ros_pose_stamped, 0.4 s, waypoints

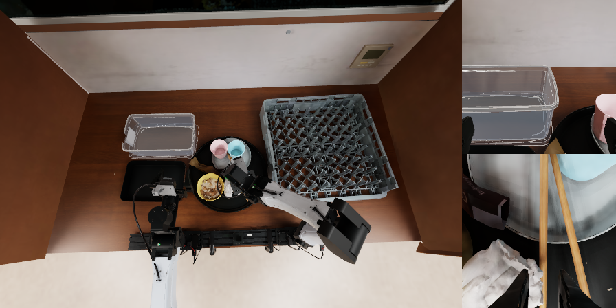R 239 -9 68, 43 18 -89, 36 -93 -1, 23. L 243 233 186, 100 -7 -5, -7 -100 2, 96. Camera 35 25 895, 36 0 -93, -4 -100 -1
right_pose: {position: {x: 0.2392, y: -0.0094, z: 0.0682}, orientation: {x: -0.955, y: -0.176, z: -0.232, w: 0.050}}
right_gripper: {position: 0.0233}
left_pose: {position: {x: 0.2427, y: 0.2333, z: 0.1858}, orientation: {x: 0.725, y: -0.021, z: 0.688, w: 0.030}}
left_gripper: {position: 0.0956}

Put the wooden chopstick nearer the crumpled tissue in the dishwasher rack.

right_pose: {position: {x: 0.2329, y: -0.0172, z: 0.0342}, orientation: {x: -0.959, y: -0.181, z: -0.216, w: 0.038}}
right_gripper: {position: 0.0228}
left_pose: {position: {x: 0.2427, y: 0.2333, z: 0.1859}, orientation: {x: 0.725, y: -0.021, z: 0.688, w: 0.030}}
